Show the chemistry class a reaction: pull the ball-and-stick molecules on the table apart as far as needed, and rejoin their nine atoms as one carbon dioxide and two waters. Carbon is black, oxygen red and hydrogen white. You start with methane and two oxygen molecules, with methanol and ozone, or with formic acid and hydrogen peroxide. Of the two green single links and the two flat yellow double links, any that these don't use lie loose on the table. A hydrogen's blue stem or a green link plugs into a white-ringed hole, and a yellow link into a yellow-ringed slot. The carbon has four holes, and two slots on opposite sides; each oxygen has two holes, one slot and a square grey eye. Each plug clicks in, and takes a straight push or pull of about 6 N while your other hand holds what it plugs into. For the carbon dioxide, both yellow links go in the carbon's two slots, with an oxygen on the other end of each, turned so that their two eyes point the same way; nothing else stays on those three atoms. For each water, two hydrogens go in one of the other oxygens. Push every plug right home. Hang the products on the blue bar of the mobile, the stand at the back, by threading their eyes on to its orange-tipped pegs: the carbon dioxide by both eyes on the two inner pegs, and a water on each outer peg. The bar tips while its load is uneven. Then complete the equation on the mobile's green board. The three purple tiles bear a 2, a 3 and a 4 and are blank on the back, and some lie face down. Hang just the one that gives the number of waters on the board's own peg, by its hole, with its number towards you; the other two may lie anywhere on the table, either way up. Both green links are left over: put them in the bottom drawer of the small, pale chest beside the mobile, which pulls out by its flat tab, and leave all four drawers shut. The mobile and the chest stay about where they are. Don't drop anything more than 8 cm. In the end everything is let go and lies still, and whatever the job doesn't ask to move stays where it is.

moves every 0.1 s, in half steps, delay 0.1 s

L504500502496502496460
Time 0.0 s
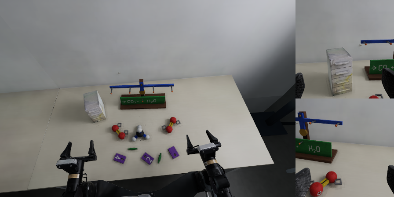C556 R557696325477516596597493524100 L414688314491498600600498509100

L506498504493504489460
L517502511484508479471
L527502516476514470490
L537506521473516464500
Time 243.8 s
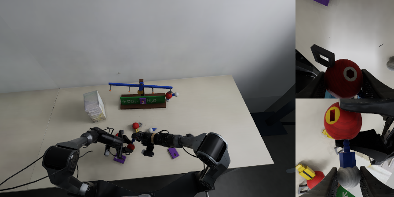C556 R473719333425557534437423492029 L472727319572568490493521598045

R500504496
R500502496
R500502496
R500502496
R500502496
hold
R502498502
R503496508
R505498508
R508498507
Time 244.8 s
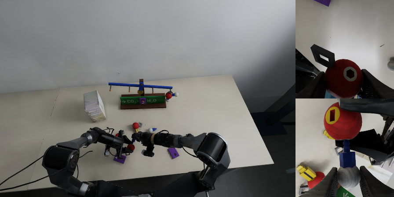C556 R473719332425558534437423492029 L472727319572568490494521598045

R506498504
R504498504
R501494508
R503494508
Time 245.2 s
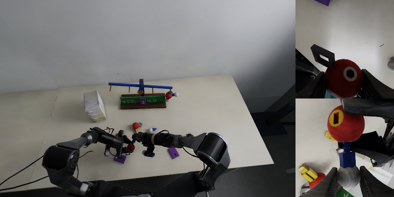C556 R474720332425558533437423492029 L472727319572568490494521598045

R503494508
R503496508
R501496508
R502496506
R502496506
R502496504
R502496504
R502498504
R502498504
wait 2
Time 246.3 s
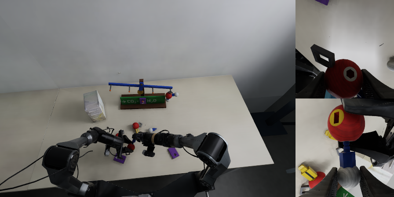C556 R474720332425558533437423491029 L472727319572568490493521598045

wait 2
R502498504
R503496510
R503494508
R500494502
R496494500
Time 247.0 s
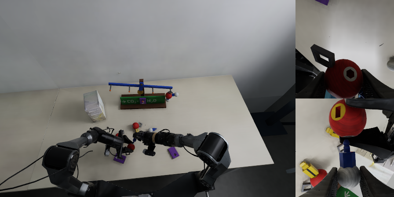C556 R475719333426558534437423492029 L472727319572568490493521598045

R494498498
R496498498
R496498498
R496498498
R496498498
R496498500
R496498500
R496498500
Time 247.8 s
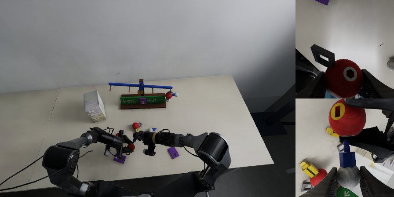C556 R475719334426558534437423492029 L472727319572568490493521598045

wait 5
R498502498
R496502496
R494502494
R496504496
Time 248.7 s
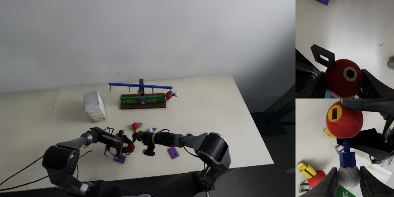C556 R474719333425557533437423491029 L472727319572568490493521598045

R496504496
R498506496
R498506496
R498506496
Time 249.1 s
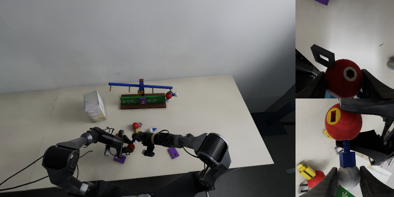C556 R474719332426557534437423491029 L472727319572568490493521598045

R498504496
R498506496
R498506496
R498504496
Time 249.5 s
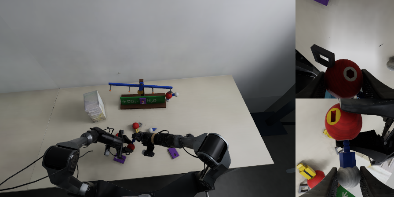C556 R474719332426558534436423491029 L472727319572569490493521598045

R498504496
R500502496
hold
hold
